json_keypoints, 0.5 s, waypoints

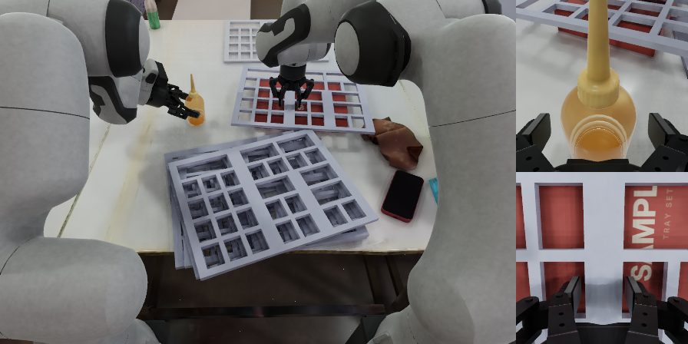R 701 -99 67, 1 -1 -100, -10 -99 0, 41. L 704 207 56, 28 -77 -57, -94 -35 0, 85. Camera -161 28 714, 66 -2 -75, -2 -100 1
{"right": {"points": [698.9, -98.2, 187.1, 703.7, -68.8, 67.0, 697.5, -129.1, 67.3]}, "left": {"points": [669.5, 298.9, 124.5, 654.4, 188.6, 55.5, 752.9, 224.9, 55.8]}}

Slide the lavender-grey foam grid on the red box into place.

{"right": {"points": [698.7, -98.4, 189.1, 701.8, -84.9, 69.0, 698.9, -113.3, 69.1]}, "left": {"points": [669.6, 299.0, 124.4, 654.3, 188.8, 55.3, 752.8, 224.8, 55.6]}}
